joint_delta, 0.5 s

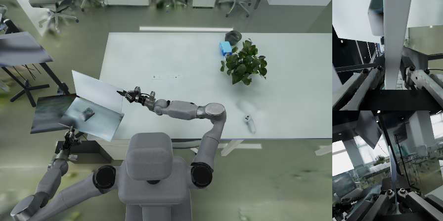R joints -151 -66 101 90 103 26 -10, 544 248 340, 31 94 14, 94 -28 -22, 7. L joints 148 -25 -74 -98 29 -7 -45, 391 573 159, 100 -6 -3, -2 14 -99, 24. Camera -141 -45 1325, 48 -1 -88, -1 -100 1

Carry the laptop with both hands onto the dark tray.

R447338522399482528554493 L497520475689516375439476
